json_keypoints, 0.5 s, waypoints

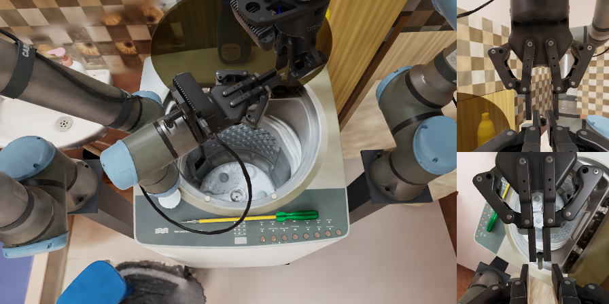R 81 -103 377, 0 -3 -100, 88 47 -2, 31. L 65 -74 374, 49 -87 8, -87 -49 0, 11. Camera -274 5 824, 40 1 -92, -3 -100 -2
{"right": {"points": [81.8, -99.8, 497.3, 58.6, -115.1, 377.8, 104.1, -91.1, 377.0]}, "left": {"points": [6.1, 29.8, 364.8, 51.8, -81.8, 374.0, 78.7, -66.6, 374.1]}}

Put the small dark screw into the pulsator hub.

{"right": {"points": [145.8, -176.0, 476.3, 82.1, -142.4, 377.0, 127.7, -119.8, 368.7]}, "left": {"points": [5.5, 29.6, 365.4, 56.0, -79.4, 374.6, 73.8, -69.3, 374.7]}}
